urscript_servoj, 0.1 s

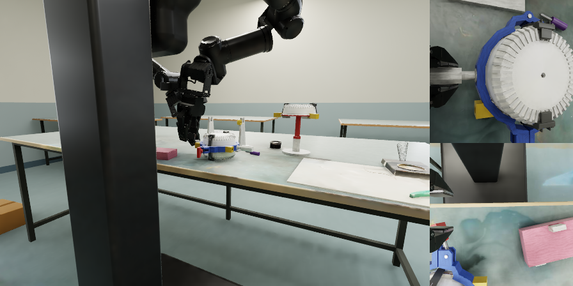R joints 105 -160 -54 -134 -102 45 -50, 110 -31 105, 1 19 -98, 100 -3 0, 39. L joints 105 140 55 -111 52 30 -6, 294 63 50, -1 -43 -90, -100 3 0, 21. Camera -479 -451 212, 87 47 -18, 47 -88 0
servoj([1.8319, -2.7895, -0.9477, -2.3303, -1.7845, 0.7815, -0.8781]) # right
rq_move(161) # right
servoj([1.8332, 2.4445, 0.9612, -1.9452, 0.9119, 0.5226, -0.0974]) # left
rq_move(205) # left

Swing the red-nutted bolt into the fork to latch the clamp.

servoj([1.8490, -2.8012, -0.9456, -2.3181, -1.7827, 0.7809, -0.8867]) # right
rq_move(159) # right
rq_move(255) # left
